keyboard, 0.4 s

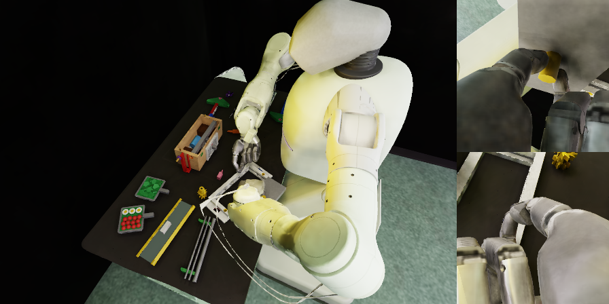R 33 792 580, -46 36 -81, -64 -77 3, 0, tips -24 -95 188, -24 -97 191, -15 -76 100, 4 -80 92, 22 -87 79. L 135 795 448, 36 93 7, -17 -1 99, 14, tips -30 93 191, -30 115 191, -12 79 98, 5 80 91, 24 86 80. Camera 863, 0 76 65, 100 0 0

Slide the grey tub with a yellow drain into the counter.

R> f3 w1 L> x13
